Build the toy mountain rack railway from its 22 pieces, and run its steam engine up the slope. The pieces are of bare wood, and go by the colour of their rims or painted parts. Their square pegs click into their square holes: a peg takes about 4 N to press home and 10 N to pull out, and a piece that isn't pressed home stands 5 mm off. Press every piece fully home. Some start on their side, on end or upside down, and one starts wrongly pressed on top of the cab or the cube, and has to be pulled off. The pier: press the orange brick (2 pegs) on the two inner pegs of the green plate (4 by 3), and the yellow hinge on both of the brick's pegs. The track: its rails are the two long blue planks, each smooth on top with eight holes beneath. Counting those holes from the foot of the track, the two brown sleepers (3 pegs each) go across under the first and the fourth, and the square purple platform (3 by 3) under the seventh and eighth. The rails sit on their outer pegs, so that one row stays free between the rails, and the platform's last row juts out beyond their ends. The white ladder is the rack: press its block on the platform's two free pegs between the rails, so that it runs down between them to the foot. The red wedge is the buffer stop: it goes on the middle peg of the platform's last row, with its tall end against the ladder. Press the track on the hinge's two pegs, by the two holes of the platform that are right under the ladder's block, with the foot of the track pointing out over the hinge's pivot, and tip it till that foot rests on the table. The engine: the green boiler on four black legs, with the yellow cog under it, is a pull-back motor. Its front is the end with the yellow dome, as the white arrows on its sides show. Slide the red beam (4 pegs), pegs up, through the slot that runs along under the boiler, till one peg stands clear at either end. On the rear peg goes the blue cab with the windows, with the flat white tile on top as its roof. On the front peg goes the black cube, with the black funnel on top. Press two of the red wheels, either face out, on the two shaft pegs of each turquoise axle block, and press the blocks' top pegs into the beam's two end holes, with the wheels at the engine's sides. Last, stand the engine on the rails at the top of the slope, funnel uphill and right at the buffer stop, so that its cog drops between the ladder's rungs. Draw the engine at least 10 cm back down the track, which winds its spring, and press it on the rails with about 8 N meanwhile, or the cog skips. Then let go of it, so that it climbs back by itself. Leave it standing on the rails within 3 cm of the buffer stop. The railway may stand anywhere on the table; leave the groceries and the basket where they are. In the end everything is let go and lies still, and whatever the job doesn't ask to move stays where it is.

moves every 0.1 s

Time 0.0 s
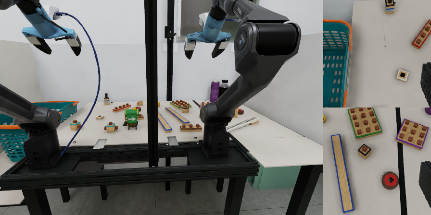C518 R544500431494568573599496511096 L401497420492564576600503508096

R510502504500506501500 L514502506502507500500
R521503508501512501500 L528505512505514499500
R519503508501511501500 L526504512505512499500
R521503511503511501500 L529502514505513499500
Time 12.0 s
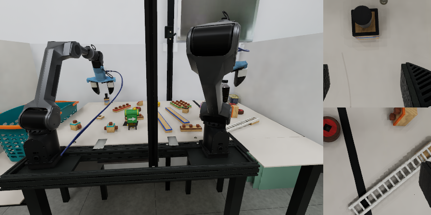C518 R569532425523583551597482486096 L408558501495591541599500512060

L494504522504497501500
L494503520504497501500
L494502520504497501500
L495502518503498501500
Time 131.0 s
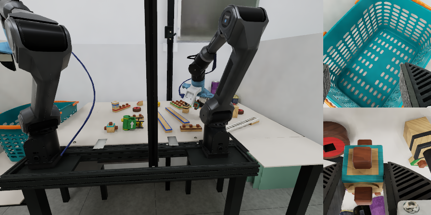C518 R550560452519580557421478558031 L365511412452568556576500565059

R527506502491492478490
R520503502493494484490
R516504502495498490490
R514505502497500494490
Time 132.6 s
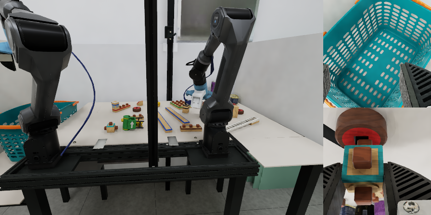C518 R558565453531581550415500553031 L365511412452568556576500565059

R503502498
R502501499
hold
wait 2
R502499500
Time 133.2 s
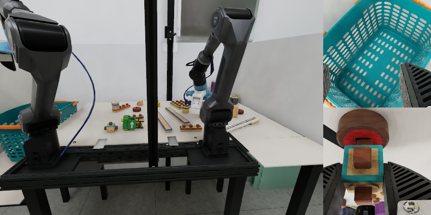C518 R559566453532581550416500554031 L365511412452568556576500565059

R504499500500500499490
R503500500
R501501500
R500502500
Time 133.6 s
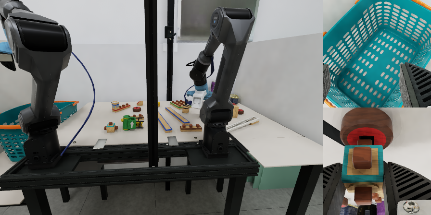C518 R560566453533581549416501554031 L365511412452568556576500565059

R500503500
R500504500
R500504500
R499503501
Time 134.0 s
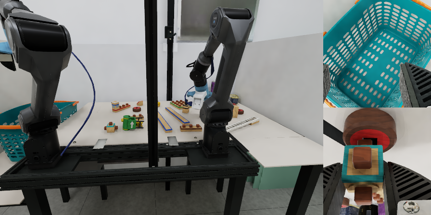C518 R560566453533580549416502554031 L365511412452568556576500565059

R499502500
R498502499
R498502499
R498502499
R498502499
R498502500
R498502500
R498502500
R498502500
R499502499
hold
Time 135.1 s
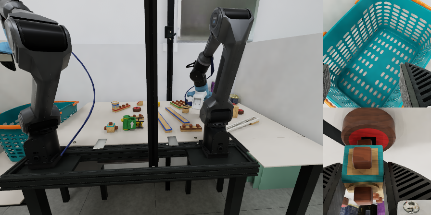C518 R560566453533580550416502554031 L365511412452568556576500565059

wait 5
R501497500
R503494500500500499490
R499492500
R496491500
R495490500501501501490
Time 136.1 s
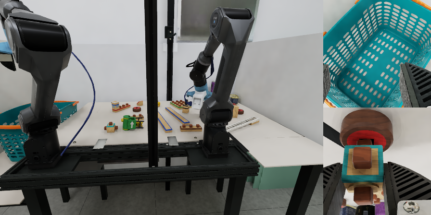C518 R559566453532581550415502553031 L365511412452568556576500565059

R495490501
R498492502
R501494502
R503495503
